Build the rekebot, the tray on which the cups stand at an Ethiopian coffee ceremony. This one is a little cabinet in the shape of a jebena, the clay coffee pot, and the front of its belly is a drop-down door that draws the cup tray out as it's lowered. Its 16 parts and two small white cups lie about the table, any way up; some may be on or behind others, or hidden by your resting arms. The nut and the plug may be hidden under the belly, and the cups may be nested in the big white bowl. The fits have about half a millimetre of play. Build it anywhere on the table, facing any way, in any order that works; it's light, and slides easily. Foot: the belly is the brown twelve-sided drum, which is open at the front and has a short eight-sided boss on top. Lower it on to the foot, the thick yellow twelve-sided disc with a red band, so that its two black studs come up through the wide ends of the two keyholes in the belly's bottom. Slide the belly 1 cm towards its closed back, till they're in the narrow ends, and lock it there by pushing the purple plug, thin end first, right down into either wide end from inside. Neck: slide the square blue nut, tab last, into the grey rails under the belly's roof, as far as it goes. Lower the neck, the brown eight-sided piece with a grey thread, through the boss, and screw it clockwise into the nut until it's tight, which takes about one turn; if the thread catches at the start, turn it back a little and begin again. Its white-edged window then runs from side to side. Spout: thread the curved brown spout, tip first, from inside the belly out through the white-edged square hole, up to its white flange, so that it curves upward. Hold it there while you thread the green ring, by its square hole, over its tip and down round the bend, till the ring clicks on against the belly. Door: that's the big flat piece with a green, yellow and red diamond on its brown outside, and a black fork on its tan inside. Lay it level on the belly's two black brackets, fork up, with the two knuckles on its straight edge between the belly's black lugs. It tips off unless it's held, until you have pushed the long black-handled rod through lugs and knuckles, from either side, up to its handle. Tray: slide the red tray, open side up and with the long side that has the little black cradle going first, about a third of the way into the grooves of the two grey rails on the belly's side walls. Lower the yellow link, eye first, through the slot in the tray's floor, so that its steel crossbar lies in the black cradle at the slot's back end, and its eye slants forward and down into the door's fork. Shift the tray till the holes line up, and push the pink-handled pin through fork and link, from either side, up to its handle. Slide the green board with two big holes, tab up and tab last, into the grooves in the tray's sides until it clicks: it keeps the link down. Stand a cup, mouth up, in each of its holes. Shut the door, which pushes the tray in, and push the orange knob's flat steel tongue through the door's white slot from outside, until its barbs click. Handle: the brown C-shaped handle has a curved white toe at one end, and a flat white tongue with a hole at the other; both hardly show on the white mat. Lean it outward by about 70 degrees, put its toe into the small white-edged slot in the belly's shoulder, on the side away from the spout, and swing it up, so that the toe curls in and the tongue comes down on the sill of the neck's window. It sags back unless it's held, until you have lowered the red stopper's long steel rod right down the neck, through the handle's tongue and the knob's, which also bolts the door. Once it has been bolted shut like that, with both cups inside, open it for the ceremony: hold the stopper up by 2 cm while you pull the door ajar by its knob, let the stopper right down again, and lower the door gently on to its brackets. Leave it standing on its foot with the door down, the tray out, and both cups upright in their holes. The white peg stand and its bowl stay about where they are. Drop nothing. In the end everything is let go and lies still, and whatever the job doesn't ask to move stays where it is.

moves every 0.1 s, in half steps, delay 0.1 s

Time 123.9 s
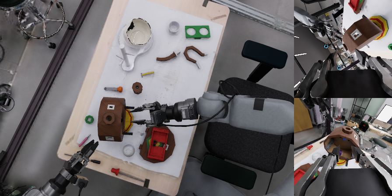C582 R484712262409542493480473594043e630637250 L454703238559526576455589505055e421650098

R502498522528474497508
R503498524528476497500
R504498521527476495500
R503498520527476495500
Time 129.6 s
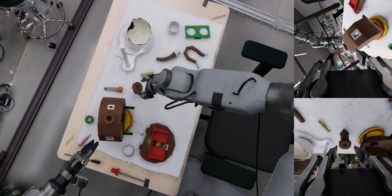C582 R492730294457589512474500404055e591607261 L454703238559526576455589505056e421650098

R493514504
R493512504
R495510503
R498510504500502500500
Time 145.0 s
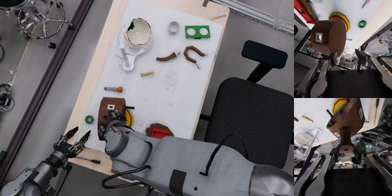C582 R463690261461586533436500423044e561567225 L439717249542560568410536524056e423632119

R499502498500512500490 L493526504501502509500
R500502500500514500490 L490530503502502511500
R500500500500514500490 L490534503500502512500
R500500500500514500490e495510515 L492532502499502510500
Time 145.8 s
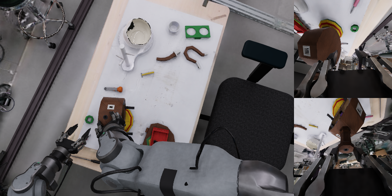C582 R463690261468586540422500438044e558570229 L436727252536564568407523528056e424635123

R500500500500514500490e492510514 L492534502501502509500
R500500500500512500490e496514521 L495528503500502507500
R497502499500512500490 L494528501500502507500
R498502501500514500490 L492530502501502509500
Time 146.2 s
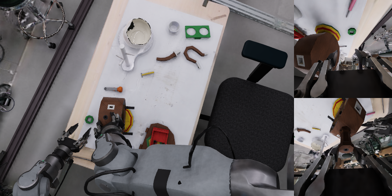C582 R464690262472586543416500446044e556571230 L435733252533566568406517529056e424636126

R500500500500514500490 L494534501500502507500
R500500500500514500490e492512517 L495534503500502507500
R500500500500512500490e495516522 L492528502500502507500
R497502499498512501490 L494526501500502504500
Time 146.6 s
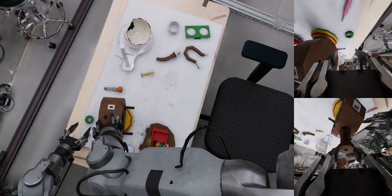C582 R464690262477586546411501455044e553572230 L433738253530567567406512531056e425639128

R500500500500512500490 L494526501500500504500
R500500500500512500490 L496528500499500505500
R500500500500512500490e493514516 L498526501500502507500
R498500501500510500490e496516521 L497522502e501520502
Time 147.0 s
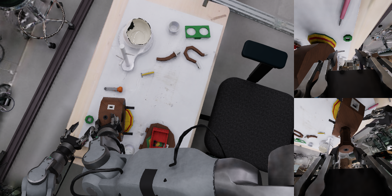C582 R464690262481586548407500463044e551574232 L432743254528568567406508532056e425641130

R497502499498508501490 L496522500499502503500e500520500
R500500500500506500490 L497514502
R500500500501506502490 L497510502502500503500
R500500500501506502490e497512514 L499510503
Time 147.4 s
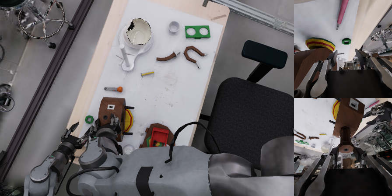C582 R464690262484586549405500468044e550576234 L431747254527569567406505533056e426643130

R500500500500506500490e497514518 L503514501
R498502501498506501490 L500514500499500503500
R498500501500506500490 L498512501
L500510500
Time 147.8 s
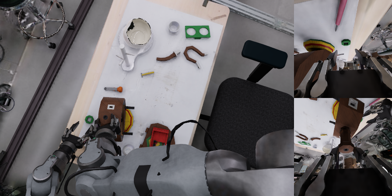C582 R464690262486586550404500472044e549577236 L431749255526569567406504533056e426645131

R500500500500504500490e497510511 L500512500499502503500
R500500500498506501490e499512514 L497514499
R500502500498506501490 L497512499e501516497
R498500501500506500490 L497512499501500502500e500516496
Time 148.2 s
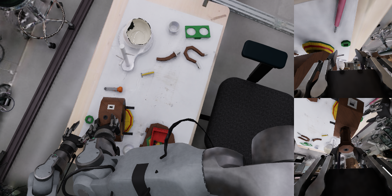C582 R464690262487586550403500476044e549578237 L431750255526570567406502534056e426645132

L498510501
R500500500500504500490e497510511 L498510501501500502500
R500500500500506500490e498512513 L498510501
L499508503499500503500
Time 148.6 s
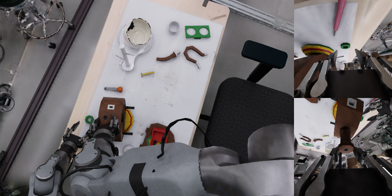C582 R464690262489586550402500479044e548579238 L431752255525570567406501534056e426648131

L498506501
hold
L498504497
L498504497
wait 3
R500500500500502500517
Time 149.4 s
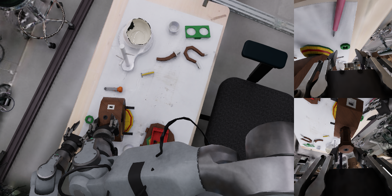C582 R464690262490586550402500480044e547580238 L431753255524570567406500534056e426648132

R500500500500502500517
R500500500500500500514
R500500500500500500505
hold
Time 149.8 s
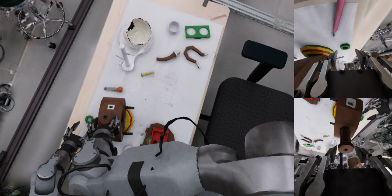C582 R464690262490586550402500481058e548580239 L431753255524570567406500534056e426648132

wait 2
R501500497492486498500
R500500496484472496500
R500498500490468499500
R501498502498464501500
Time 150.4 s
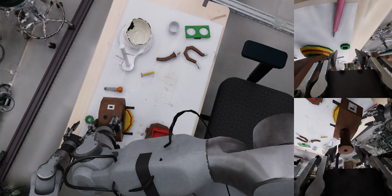C582 R464691261485589543405500468059e552581242 L431753255524570567406500534056e426648132

R505502497501462497500
R505502497499464498500
R502500496500464500500
R504500500500464500500
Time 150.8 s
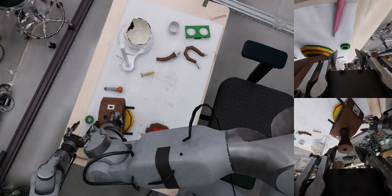C582 R463690261474589537418500443059e561582245 L431753255524570567406500534056e426648132

R503502498500462500500
R503502498500462500500
R505502497499464498500
R503502498499464498500
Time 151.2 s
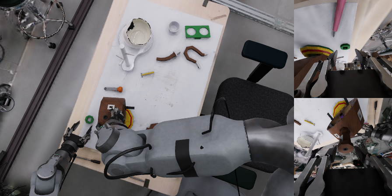C582 R463690261465589529437500422059e569585249 L431753255524570567406500534056e426648132

R502502499500464500500
R503502498500464500500e531512509
R504502495499464498500e526508505
R504500500499464498500
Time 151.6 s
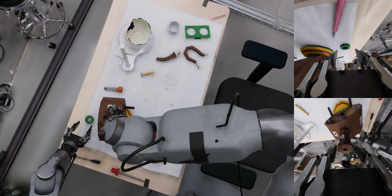C582 R462691260458589518461501408059e576589252 L431753255524570567406500534056e426648132

R502500503500464500500
R501500502500464500500e516506504
R501500497498464501500e509494495
R505500504502466499500
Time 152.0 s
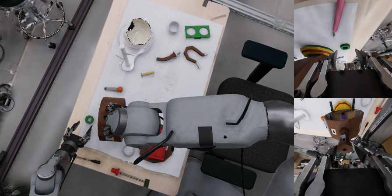C582 R462691259454589505489500401059e581592255 L431753255524570567406500534056e426648132

R505502504499466498500
R501500502499464498500e494492494
R500498504500464500500e483476484
R502498508502466499500
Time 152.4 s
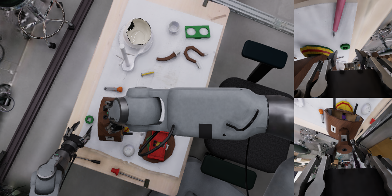C582 R462691258455589492517500401059e581593255 L431753255524570567406500534056e426648132

R502500508502466499500
R500500504500464500500e469476484
R502502503500464500500e464474482
R506502513503466498500
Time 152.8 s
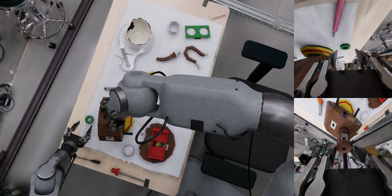C582 R462690257458589480544500410059e576589253 L431753255524570567406500534056e426648132

R503500510502466499500
R500502504500464500500
R499502505500464500500
R499500505502464499500
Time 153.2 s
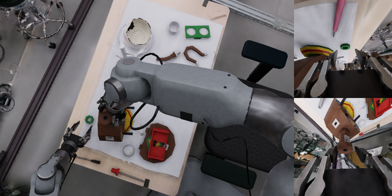C582 R463691258466589470567501425059e570589252 L431753255524570567406500534056e426648132

R498498504502464499500
R498498504500464500500
R496500505500482500500
R497500507
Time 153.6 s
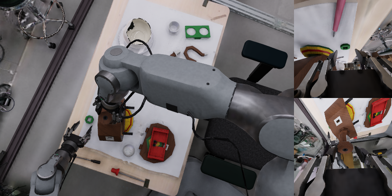C582 R464691258475589463583500444059e563591253 L431753255524570567406500534056e426648132

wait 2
R500500500
R499500498
R499500498500500500460
R499500498500500500460
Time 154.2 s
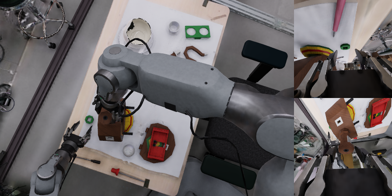C582 R463691258475589463583500445054e563592254 L431753255524570567406500534056e426648132

R499498498500500500460
R500498500500500500460
R500500500500500500460
R499500498500500500460
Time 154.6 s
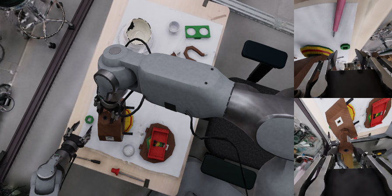C582 R463691258475589463583500445044e563592254 L431753255524570567406500534056e426648132

R500500500500514500490
R498500501500530500490
R502502499500534500490
R502502499503534501490
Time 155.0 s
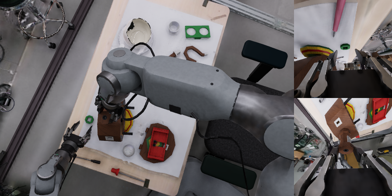C582 R463691258470589466575500433044e566591253 L431753255524570567406500534056e426648132

R502502499501534502490
R502502499500534500490
R502502499500534500490
R502502499500534500490
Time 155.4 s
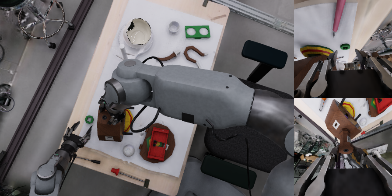C582 R462691259462589476555501416044e572588252 L431753255524570567406500534056e426648132

R503502501500534500490e513480483
R503500501502534499490e506472475
R505502501503534498490
R503502501502532499490
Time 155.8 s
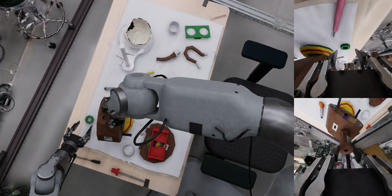C582 R462691259457589486530500405044e575585249 L431753255524570567406500534056e426648132

R503502501500532500490e490464464
R503502501500534500490e481452453
R508502505503534498490
R505502504502534499490
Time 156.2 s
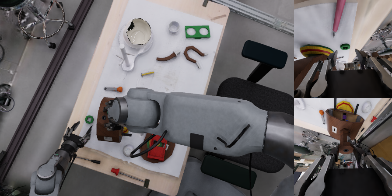C582 R462691259454589497505500400044e573579242 L431753255524570567406500534056e426648132

R504502502502532499490e472462454
R503502501502532499490e464458445
R505502504503534498490
R505502504502534499490
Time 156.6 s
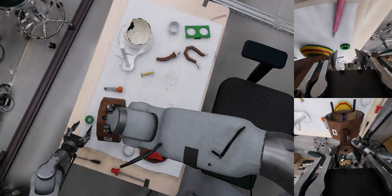C582 R462691260455589509480500402044e568572234 L431753255524570567406500534056e426648132

R505502504502534499490
R505502504502534499490e470480462
R504502502502534499490
R504502502502534499490
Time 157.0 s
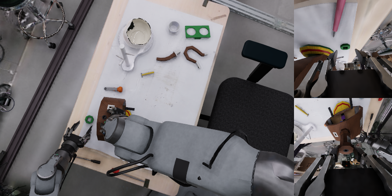C582 R463691260459589520455500411044e562569228 L431753255524570567406500534056e426648132

R504500502502534499490
R504500502502534499490e488504503
R503500501502532499490e492510517
R500502500500532500490
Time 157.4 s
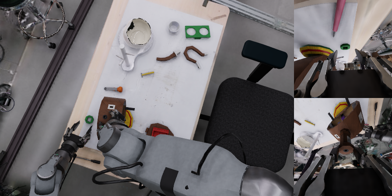C582 R463691261466589531433500426044e557567224 L431753255524570567406500534056e426648132

R501502502500534500490
R501502502500534500490e480512512
R501500502502534499490e484518524
R502502499499534498490
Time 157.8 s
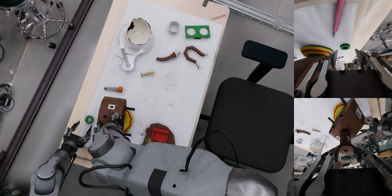C582 R464691261475589538416500445044e553569224 L431753255524570567406500534056e426648132

R500502500499534498490
R499500503500534500490e475518517
R501500502500534500490e480524529
R502502499500534500490
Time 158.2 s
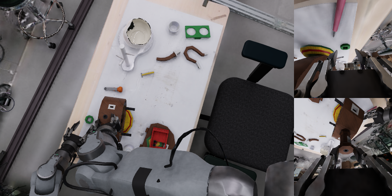C582 R464691261486589543405500469044e548571226 L431753255524570567406500534056e426648132

R500502500500520500490
Re496508509
Re502506511
hold
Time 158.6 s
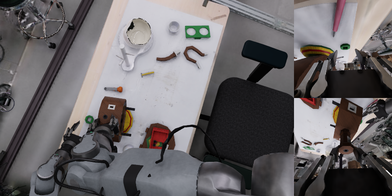C582 R464691261491589544402500480044e545574228 L431753255524570567406500534056e426648132

hold
R501500502500500500517
R501500502500500500517
R503500501502500499514
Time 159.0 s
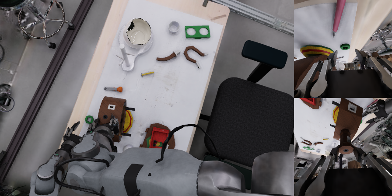C582 R464692261491589544402499480049e545574229 L431753255524570567406500534056e426648132

R503500501502500499505
hold
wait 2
R499500498500484500500
R497500499500468500500
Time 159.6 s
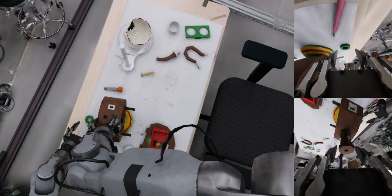C582 R464691261490589545402500478059e546574229 L431753255524570567406500534056e426648132

R502500499498464501500e546506533
R503502498499464498500e548510536
R500504493497464499500
R499502494498462501500
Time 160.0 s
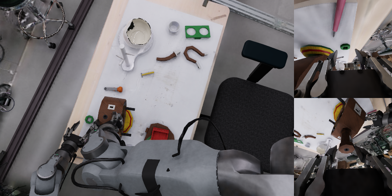C582 R464691262479589541412501453059e554575234 L431753255524570567406500534056e426648132

R502500496498464501500
R504502495499464498500
R502502496499464498500
R503502498498464501500
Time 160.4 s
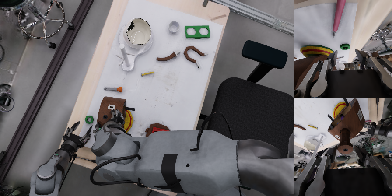C582 R463691261469589533428501430059e562576238 L431753255524570567406500534056e426648132

R502500499498464501500
R503502498499464498500
R501500497499466498500
R501500497498466501500
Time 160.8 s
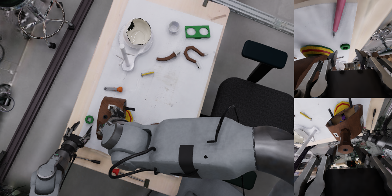C582 R463691261461589524450501413059e570579243 L431753255524570567406500534056e426648132

R500500500498464501500
R501502497497464499500e521508508
R499500498497466499500e512500500
R503498505500466500500
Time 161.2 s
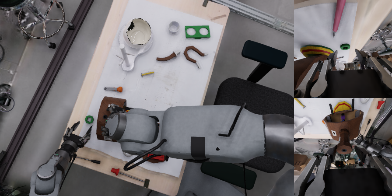C582 R462692259456589511476501403059e575583247 L431753255524570567406500534056e426648132

R502498503500466500500
R502500499498466501500e500496496
R499500498498464501500e488482484
R503500510502466499500
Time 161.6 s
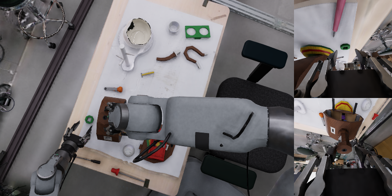C582 R462692258454589499504500400059e577584248 L431753255524570567406500534056e426648132

R501498509500466500500
R499500503497466499500e476490491
R499500503500466500500e467484485
R503500510502466499500
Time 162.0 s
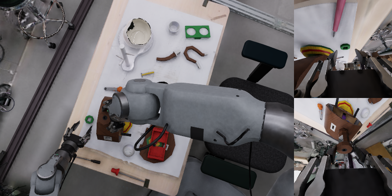C582 R463691258456589486531500405059e574583247 L431753255524570567406500534056e426648132

R502500508500466500500
R500500507500466500500
R498500504500464500500
R496500505500464500500
